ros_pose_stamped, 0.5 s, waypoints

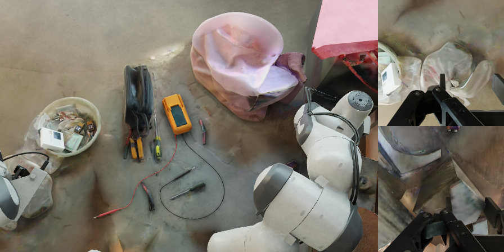R 329 -661 170, 4 -10 -99, 95 31 1, 46. L 284 382 342, 6 8 -99, -81 59 0, 63. Camera -10 -74 1315, 39 -8 -92, -20 -98 0
right_pose: {position: {x: 0.3288, y: -0.6613, z: 0.1700}, orientation: {x: 0.586, y: 0.808, z: -0.029, w: 0.047}}
right_gripper: {position: 0.0461}
left_pose: {position: {x: 0.2840, y: 0.3818, z: 0.3416}, orientation: {x: -0.450, y: 0.891, z: 0.023, w: 0.047}}
left_gripper: {position: 0.0626}

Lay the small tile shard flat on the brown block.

right_pose: {position: {x: 0.3331, y: -0.6814, z: 0.1498}, orientation: {x: 0.596, y: 0.800, z: -0.039, w: 0.049}}
right_gripper: {position: 0.0324}
left_pose: {position: {x: 0.2839, y: 0.3818, z: 0.3415}, orientation: {x: -0.451, y: 0.891, z: 0.023, w: 0.047}}
left_gripper: {position: 0.0621}
